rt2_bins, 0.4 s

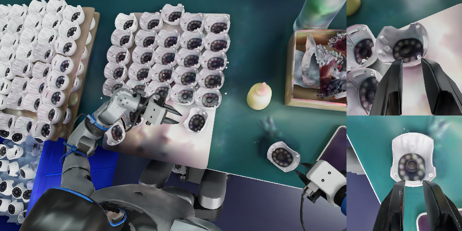R 161 -350 65, 35 59 -72, 85 -53 -1, 19. L 246 -6 71, -12 -77 -63, -93 30 -20, 20. Camera 168 -186 709, 12 29 -95, 17 -95 -27

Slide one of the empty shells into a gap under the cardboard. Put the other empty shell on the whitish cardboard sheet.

0 128 129 127 128 126 128 22 120 123 122 128 128 128 192
